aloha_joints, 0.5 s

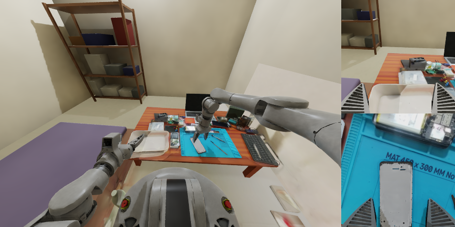R joints 25 -33 -89 -59 123 -73 -39, 537 -207 59, 0 1 -100, 27 -96 0, 93. L joints 106 -1 -6 -166 -4 42 -3, 404 248 261, 93 0 -37, 0 -100 1, 119. Base. Camera 39 25 689, 81 0 -59, 0 -100 0
[1.851, -0.018, -0.104, -2.903, -0.066, 0.731, -0.055, 0.99, 0.443, -0.573, -1.553, -1.022, 2.155, -1.283, -0.682, 0.77, 0.000, 0.000, 0.000]

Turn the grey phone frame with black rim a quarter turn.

[1.851, -0.018, -0.104, -2.903, -0.066, 0.731, -0.055, 0.99, 0.463, -0.542, -1.676, -1.009, 2.134, -1.206, -0.580, 0.77, 0.000, 0.000, 0.000]
